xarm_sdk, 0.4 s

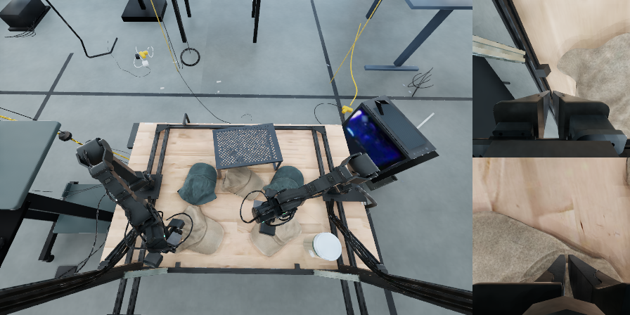R -136 -112 64, -4 20 -98, 97 -21 -8, 2. L -286 271 79, -51 -25 -82, 85 -31 -43, 3. Camera -250 15 912, 42 1 -91, 2 -100 0
right.set_servo_cartesian([-135.7, -111.6, 64.1, -175.2, -10.5, 77.0])
right.set_gripper_position(25)
left.set_servo_cartesian([-286.5, 270.8, 79.1, -152.4, 21.5, 80.9])
left.set_gripper_position(32)

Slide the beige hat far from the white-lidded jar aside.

right.set_servo_cartesian([-101.1, -106.0, 70.2, -181.7, -11.8, 104.3])
right.set_gripper_position(234)
left.set_servo_cartesian([-246.9, 321.1, 88.9, -161.7, 11.3, 85.4])
left.set_gripper_position(471)
